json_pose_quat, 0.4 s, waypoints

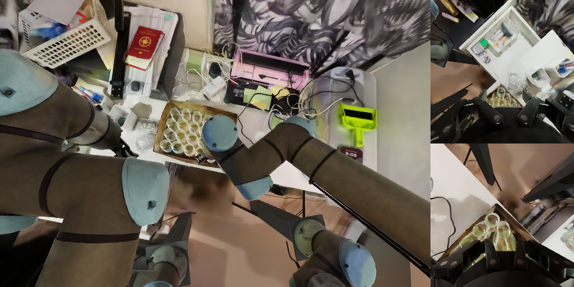R 408 78 97, 0 0 -100, -44 90 0, 47. L 447 335 241, -1 2 -100, 89 45 0, 88. Camera 324 127 722, 19 -11 -98, -14 -99 8
{"right": {"position": [0.408, 0.078, 0.097], "rotation": [0.000, -0.224, 0.974, 0.001], "gripper": 0.047}, "left": {"position": [0.447, 0.335, 0.241], "rotation": [0.010, -0.522, -0.853, -0.005], "gripper": 0.088}}

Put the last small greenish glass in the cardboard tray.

{"right": {"position": [0.399, 0.006, 0.173], "rotation": [0.002, -0.224, 0.974, 0.001], "gripper": 0.087}, "left": {"position": [0.447, 0.335, 0.242], "rotation": [0.010, -0.522, -0.853, -0.004]}}
